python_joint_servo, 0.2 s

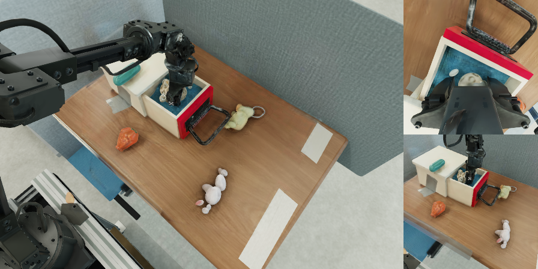R joints 9 27 1 -1 60 68, 375 62 78, -1 1 -100, -84 -54 0, 49. Camera 157 -216 560, 33 31 -89, 69 -72 1
arm.servo_j([0.160, 0.473, 0.009, -0.024, 1.049, 1.181])
arm.gripper.move(0.049)

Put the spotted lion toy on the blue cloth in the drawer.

arm.servo_j([0.158, 0.464, 0.007, -0.023, 1.055, 1.179])
arm.gripper.move(0.050)
